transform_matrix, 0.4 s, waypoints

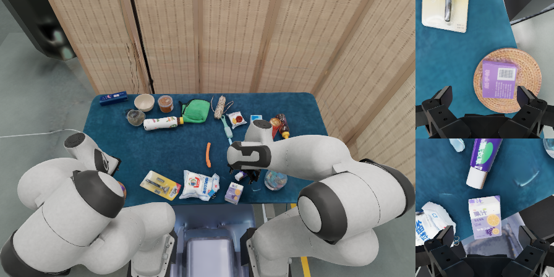R 265 -129 120, -25 12 -96, -50 -87 2, 85. L 236 455 125, -1 -4 -100, -96 29 0, 85. Camera -148 27 1128, 52 0 -85, 3 -100 2
right matrix: 0.832 -0.497 -0.247 0.265 -0.483 -0.868 0.120 -0.129 -0.274 0.020 -0.962 0.120; gripper: 0.085
left matrix: -0.287 -0.958 -0.014 0.236 -0.957 0.287 -0.043 0.455 0.045 0.001 -0.999 0.125; gripper: 0.085

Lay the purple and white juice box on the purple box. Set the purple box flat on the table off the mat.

right matrix: 0.876 -0.392 -0.282 0.257 -0.373 -0.920 0.119 -0.115 -0.306 0.001 -0.952 0.096
left matrix: -0.317 -0.948 -0.024 0.224 -0.947 0.318 -0.047 0.480 0.053 0.008 -0.999 0.100
